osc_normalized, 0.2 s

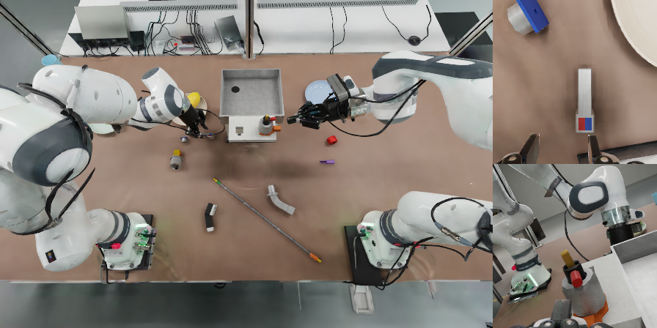R 334 -130 326, -12 96 -27, 94 3 -34, 0. L 430 225 80, -12 -32 -94, 96 -28 -3, 44. Camera -54 20 937, 35 1 -94, -1 -100 -1

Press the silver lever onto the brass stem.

[0.000, 0.000, 0.000, 0.000, 0.000, 0.000, 1.00, 0.011, -0.016, -0.010, 0.004, 0.007, -0.005, -0.04]
